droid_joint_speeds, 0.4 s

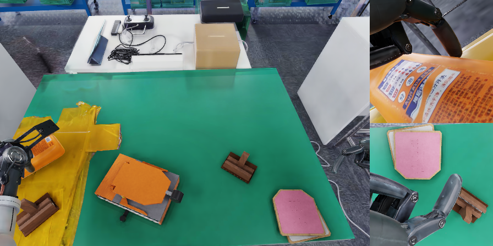R joints -26 -79 18 -104 -46 57 14, 291 -343 354, -47 53 -70, 88 31 -35, 63, tips 91 120 71, 58 149 148, 33 95 74, 11 104 76, -11 113 68. L joints -38 9 15 -53 -72 -25 39, 488 495 87, -1 9 -100, -73 -68 -5, 80, tips 60 -110 111, -1 -166 154, -10 -96 73, -31 -98 75, -50 -97 68. Camera 153 -23 734, 59 -2 -81, -2 -100 1

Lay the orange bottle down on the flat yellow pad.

[0.00, 0.00, 0.00, 0.00, 0.00, 0.00, 0.00, 0.41, 0.000, 0.000, 0.000, 0.000, 0.000, 0.000, 0.000, 0.000, 0.000, 0.000, 0.000, 0.000, 0.000, 0.000, 0.000, -0.39, 0.10, 0.05, 1.02, -0.07, 0.55, -0.07, 0.48, 0.000, 0.000, 0.000, 0.000, 0.000, 0.000, 0.000, 0.000, 0.000, 0.000, 0.000, 0.000, 0.000, 0.000, 0.000]
